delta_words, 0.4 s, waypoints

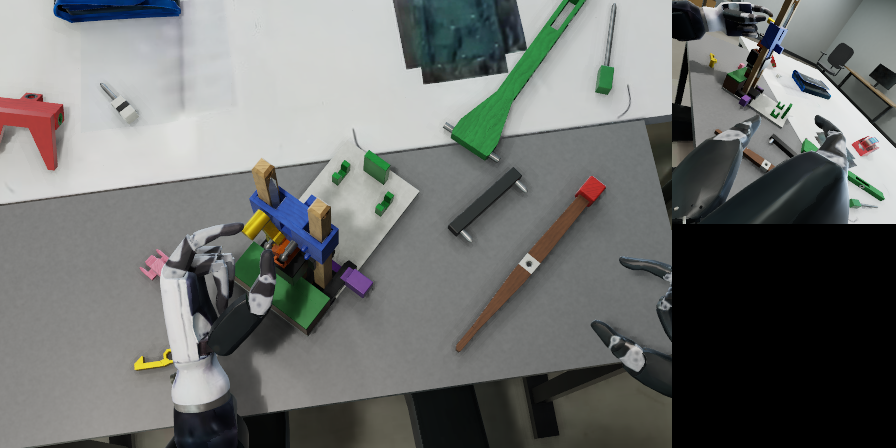R 258 842 167, -89 16 43, 30 -51 81, 57, tips 21 83 175, 23 157 190, 2 93 123, -16 98 125, -34 101 121. L -74 798 209, 69 -46 56, -72 -39 57, 27, tips 11 92 169, 14 139 181, 20 94 118, 37 92 111, 53 94 119. Camera 1018, 0 96 27, 100 0 0

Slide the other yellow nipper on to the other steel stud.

R right 0 tipaway 0 open 1t500500500i500499500r500500500 L right 20 up 31 near 49 tipaway 11 cw 15 tipleft 22 open 5t500500500i500500500
